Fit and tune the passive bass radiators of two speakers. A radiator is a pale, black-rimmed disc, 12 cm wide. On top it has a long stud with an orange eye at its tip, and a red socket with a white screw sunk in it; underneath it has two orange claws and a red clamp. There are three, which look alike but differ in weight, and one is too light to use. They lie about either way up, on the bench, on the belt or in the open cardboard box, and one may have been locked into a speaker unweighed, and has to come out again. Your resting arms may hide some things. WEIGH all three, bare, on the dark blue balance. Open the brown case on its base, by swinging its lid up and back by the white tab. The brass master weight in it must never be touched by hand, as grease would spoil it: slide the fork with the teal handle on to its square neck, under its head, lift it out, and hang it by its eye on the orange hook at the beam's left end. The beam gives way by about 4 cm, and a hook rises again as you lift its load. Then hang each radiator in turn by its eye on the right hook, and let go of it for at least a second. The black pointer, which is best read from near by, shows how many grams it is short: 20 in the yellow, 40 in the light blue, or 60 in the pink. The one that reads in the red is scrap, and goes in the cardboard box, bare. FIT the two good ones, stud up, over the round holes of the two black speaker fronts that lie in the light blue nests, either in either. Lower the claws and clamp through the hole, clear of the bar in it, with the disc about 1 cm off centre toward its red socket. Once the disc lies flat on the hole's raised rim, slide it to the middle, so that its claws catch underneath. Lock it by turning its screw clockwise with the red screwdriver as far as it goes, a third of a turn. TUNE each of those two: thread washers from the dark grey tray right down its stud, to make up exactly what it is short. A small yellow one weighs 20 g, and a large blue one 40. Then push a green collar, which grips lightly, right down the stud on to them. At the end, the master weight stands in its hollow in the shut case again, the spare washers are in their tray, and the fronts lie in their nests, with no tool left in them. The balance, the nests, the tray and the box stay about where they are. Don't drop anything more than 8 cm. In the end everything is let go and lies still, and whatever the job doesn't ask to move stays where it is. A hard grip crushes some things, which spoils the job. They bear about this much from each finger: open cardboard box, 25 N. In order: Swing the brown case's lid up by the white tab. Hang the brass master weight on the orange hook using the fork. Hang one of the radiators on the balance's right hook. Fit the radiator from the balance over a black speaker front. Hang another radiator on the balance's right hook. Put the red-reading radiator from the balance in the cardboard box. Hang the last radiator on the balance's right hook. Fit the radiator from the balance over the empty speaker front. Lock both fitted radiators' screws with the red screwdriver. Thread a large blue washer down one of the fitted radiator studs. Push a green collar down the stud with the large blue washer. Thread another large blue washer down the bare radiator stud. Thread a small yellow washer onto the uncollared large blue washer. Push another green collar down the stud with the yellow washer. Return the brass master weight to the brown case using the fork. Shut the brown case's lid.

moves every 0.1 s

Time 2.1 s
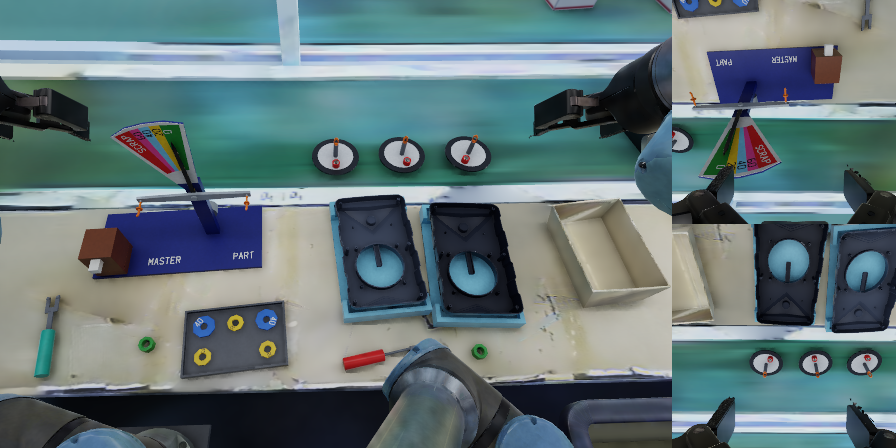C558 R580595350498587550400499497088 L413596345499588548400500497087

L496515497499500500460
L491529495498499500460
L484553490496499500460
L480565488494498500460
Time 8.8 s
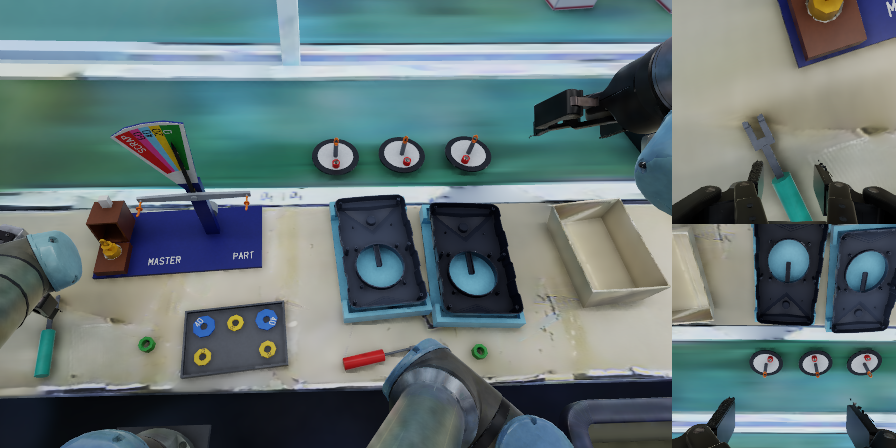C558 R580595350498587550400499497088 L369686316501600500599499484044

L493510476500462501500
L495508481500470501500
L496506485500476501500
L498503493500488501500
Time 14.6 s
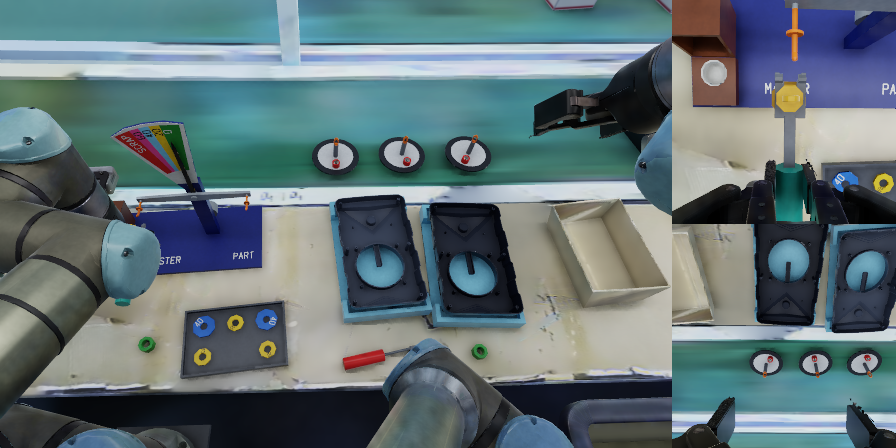C558 R580595350498587550400499497088 L414665331500600499600500509023

L501499515
L501499507
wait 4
L500500504
L500500508501500500490
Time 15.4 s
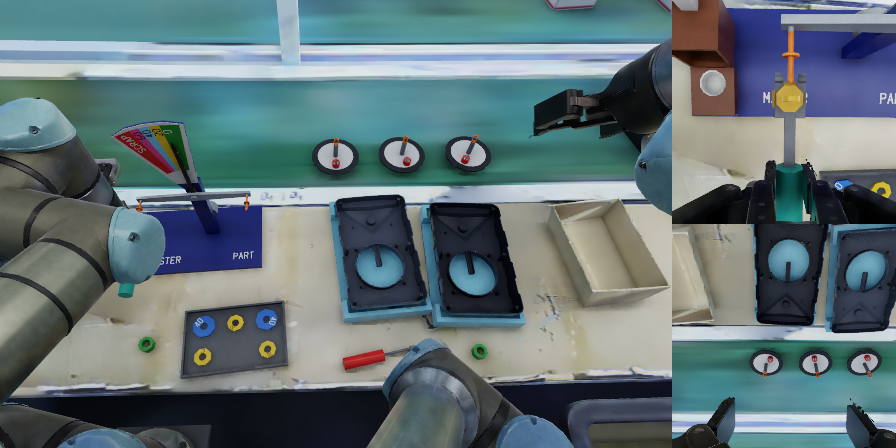C558 R580595350498587550400499497088 L415664335500600499600500509023

L499500513
L499499515
L499502513
L499506510
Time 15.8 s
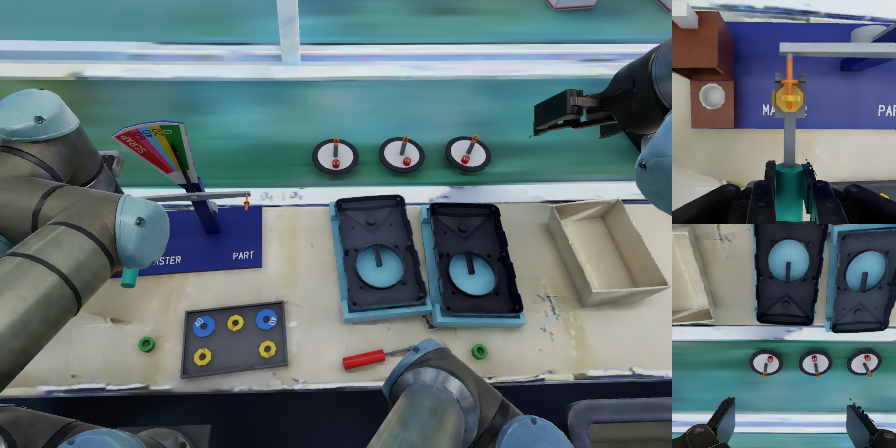C558 R580595350498587550400499497088 L415665340500600500600500509023

L500512505
L500517502
L501519500
L502519501
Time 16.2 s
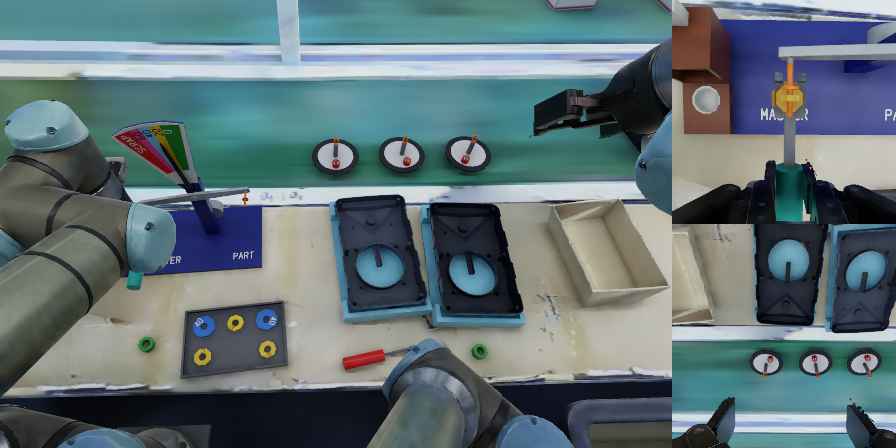C558 R580595350498587550400499497088 L415670340500600500600500509023

L504518501
L505518501
L504516500
L503514500
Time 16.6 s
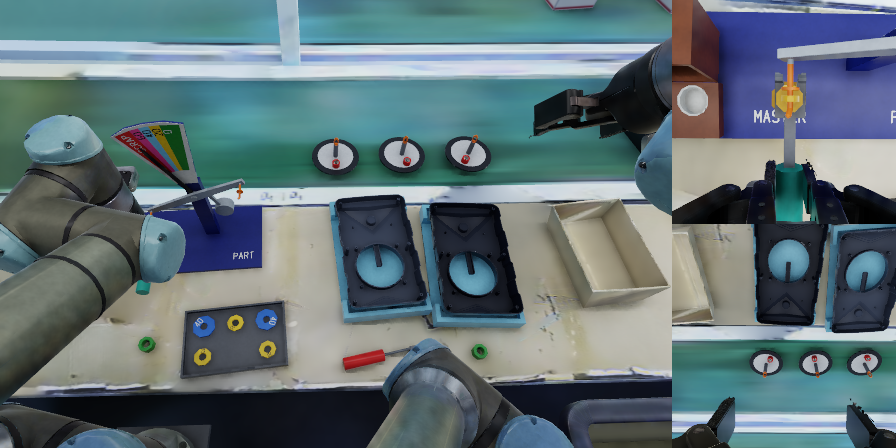C558 R580595350498587550400499497088 L416676341500600500600500509023

L502510496
L501507492
L500503487
L501501484
